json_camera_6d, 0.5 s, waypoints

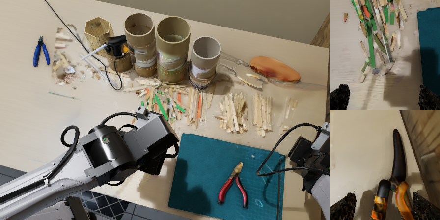R 424 115 797, 33 -16 93, 86 45 -23, 61. L -51 99 670, 11 7 99, 94 31 -13, 70. Camera 802, 0 -40 -91
{"right": {"position": [0.424, 0.115, 0.797], "rotation": [0.382, -0.877, -0.290, 0.862, 0.452, -0.231], "gripper": 0.061}, "left": {"position": [-0.051, 0.099, 0.670], "rotation": [0.316, -0.948, 0.027, 0.942, 0.310, -0.125], "gripper": 0.070}}

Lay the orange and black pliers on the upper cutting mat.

{"right": {"position": [0.417, 0.114, 0.809], "rotation": [0.364, -0.890, -0.273, 0.888, 0.421, -0.188], "gripper": 0.061}, "left": {"position": [-0.050, 0.099, 0.670], "rotation": [0.302, -0.953, 0.026, 0.946, 0.296, -0.129], "gripper": 0.070}}
